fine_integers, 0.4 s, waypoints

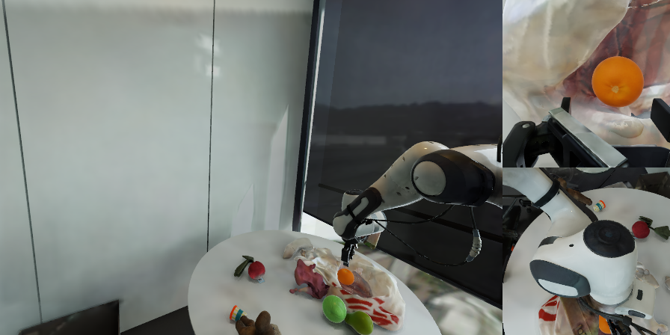R 650 -197 124, 13 -23 -96, -49 83 -26, 80. Camera 2 529 639, 94 -32 -14, -32 -95 7
65014,-19686,12398,-8068,29389,-3940,8022

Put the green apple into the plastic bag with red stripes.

59203,-11356,17866,-5169,30417,-3460,8059
